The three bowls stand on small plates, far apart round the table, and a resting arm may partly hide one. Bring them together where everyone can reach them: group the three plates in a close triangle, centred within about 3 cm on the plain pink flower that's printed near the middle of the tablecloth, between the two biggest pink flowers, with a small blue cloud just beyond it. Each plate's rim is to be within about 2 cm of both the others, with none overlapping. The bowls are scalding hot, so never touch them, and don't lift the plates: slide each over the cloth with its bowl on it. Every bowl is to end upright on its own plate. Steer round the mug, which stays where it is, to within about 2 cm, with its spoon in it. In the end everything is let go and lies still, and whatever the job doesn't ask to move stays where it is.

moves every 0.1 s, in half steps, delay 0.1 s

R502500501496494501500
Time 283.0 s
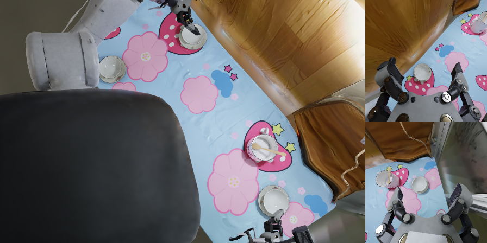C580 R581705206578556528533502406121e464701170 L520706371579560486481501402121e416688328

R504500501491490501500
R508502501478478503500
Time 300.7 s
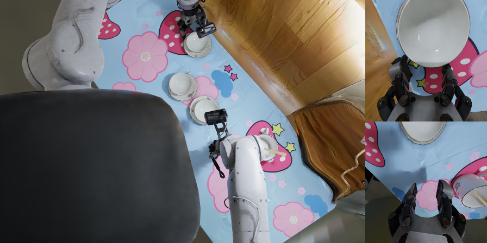C580 R534738270490598518597505522051e536653186 L511761384512595472410498457077e450653368

L549500424502516501500
L545498422500516500500e529498495
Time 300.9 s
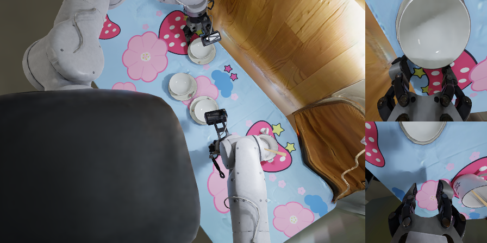C580 R534738270490598518597505522051e536653186 L515761379510596472408498461077e452654367

L543498422500516500500e533496496
L538498426500516500500
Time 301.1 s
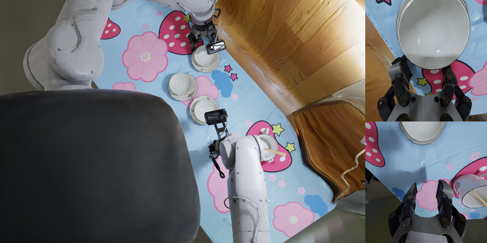C580 R534738270490598518597505522051e536653186 L520761372508596472406498466077e454654367

L535500421498516499500
L528500423497514501500
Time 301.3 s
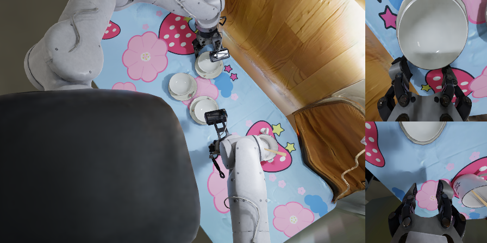C580 R534738270490598518597505522051e536653186 L524761365507596472404498471077e457654366

L525498426497512501500
L516498446500508500500
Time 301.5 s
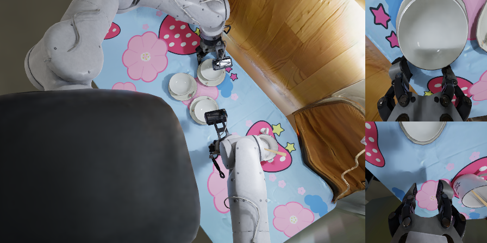C580 R534738270490598518597505522051e536653186 L527761356504596471403497477077e459655365

L508500463
L504502482e512488502
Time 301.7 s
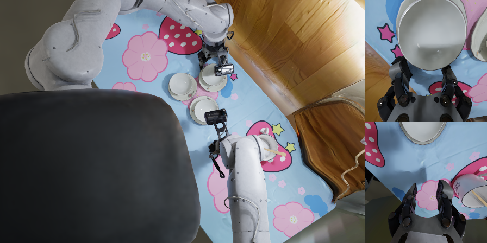C580 R534738270490598518597505522051e536653186 L528761352504596472402497479077e461655365

L501502490e512488502
hold
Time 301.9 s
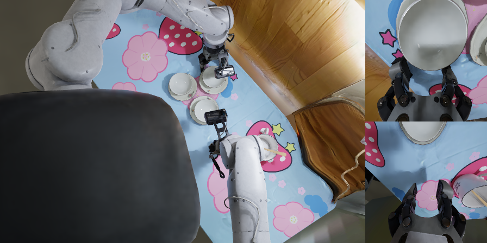C580 R534738270490598518597505522051e536653186 L529761349504596471402498479077e462655365

hold
hold
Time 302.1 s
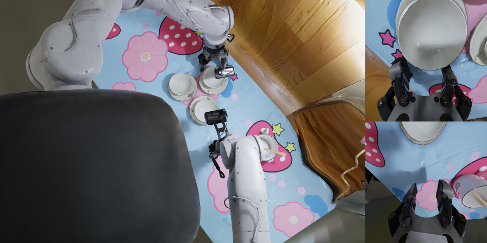C580 R534738270490598518597505522051e536653186 L529761349504596471402498479077e462654365

hold
L497498508
L497496516
L494492530
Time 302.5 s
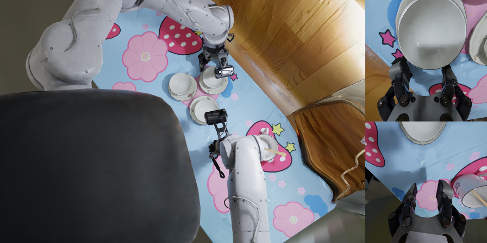C580 R534738270490598518597505522051e536653186 L529761350504596471402498480076e462654365

L492486537
L490466541e497460516
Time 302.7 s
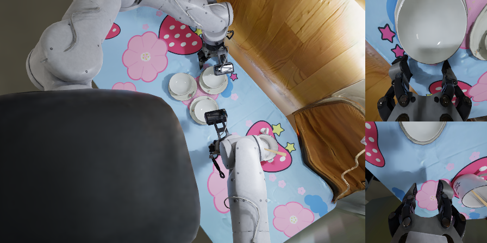C580 R534738270490598518597505522051e536653186 L528760353504596471402498480076e461652366

L490450541e494450519
L499454529502502475500
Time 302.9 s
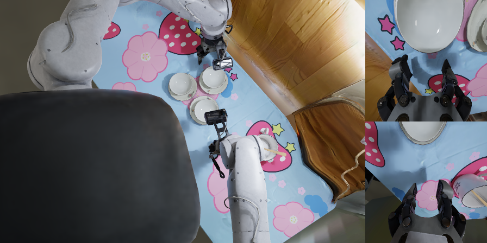C580 R534738270490598518597505522051e536653186 L527756357503596471402497479076e460649368

L502468513503504453500
L466468505491508463500
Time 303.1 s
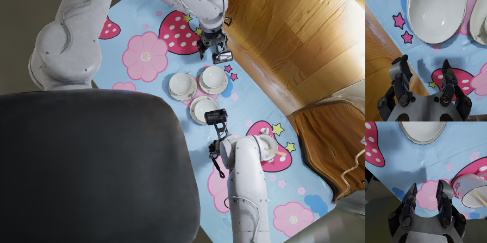C580 R534738270490598518597505522051e536653186 L529751360517595472403512480076e455644370

L450456504481510476500
L452460511480504502500
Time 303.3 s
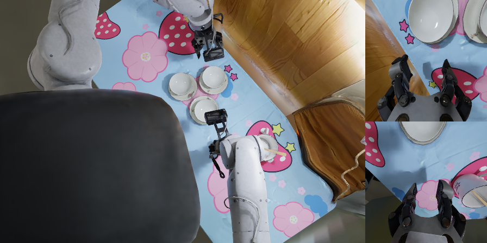C580 R534738270490598518597505522051e536653186 L526747359527590466404523483076e447640372

L453472507482500523500
L477478507487498513500
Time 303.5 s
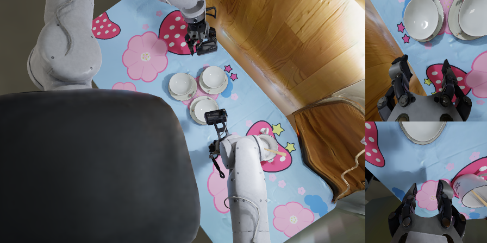C580 R534738270490598518597505522051e536653186 L519744360523588459403517482076e444637373

L487484506495494502500
L490492505
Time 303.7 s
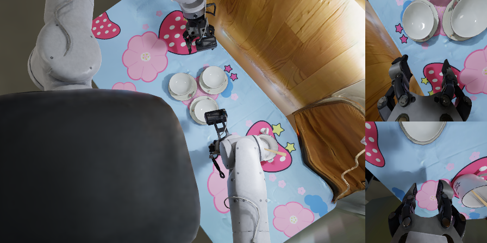C580 R534738270490598518597505522051e536653186 L518742360521587456403513480076e444636373

L496498501
hold
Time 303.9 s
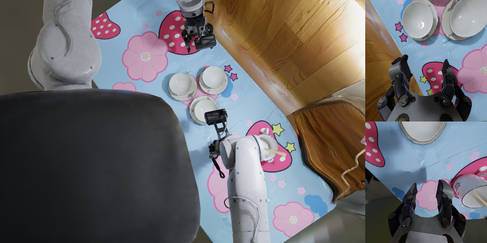C580 R534738270490598518597505522051e536653186 L517741361521587456403512479076e443636373

hold
hold
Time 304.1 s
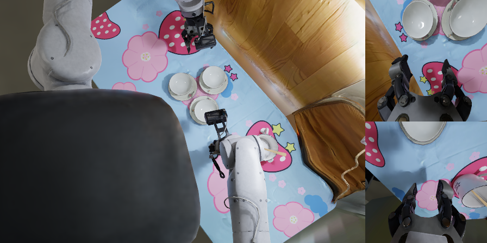C580 R534738270490598518597505522051e536653186 L517741361521587456403512479076e443636373

hold
hold
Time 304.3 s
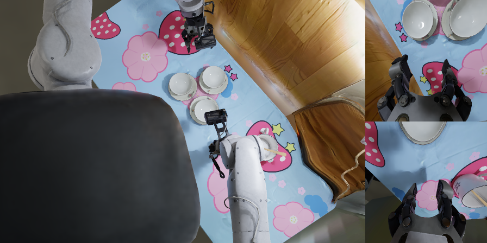C580 R534738270490598518597505522051e536653186 L517741361521587456403512479076e443636373

hold
hold
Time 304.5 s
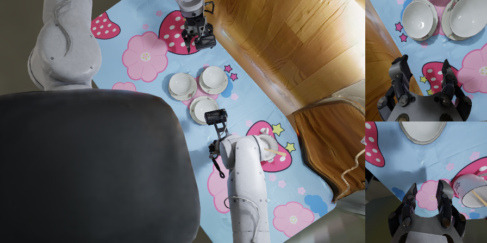C580 R534738270490598518597505522051e536653186 L517741360521587456403512479076e443636373

hold
hold
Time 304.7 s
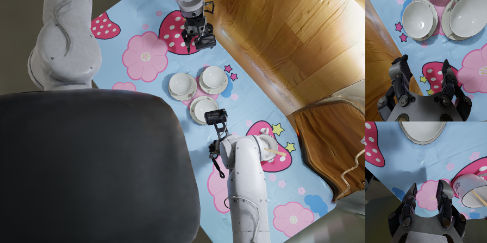C580 R534738270490598518597505522051e536653186 L517741360521587456403512479076e443636373

hold
hold
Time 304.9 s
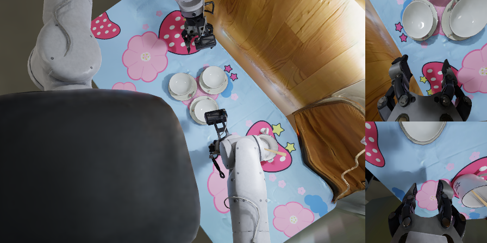C580 R534738270490598518597505522051e536653186 L517741360521587456403512479076e443636373

hold
hold
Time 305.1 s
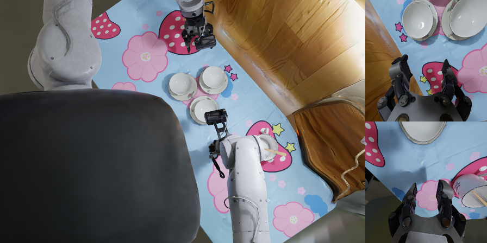C580 R534738270490598518597505522051e536653186 L517741360521587456403512479076e443636373

done
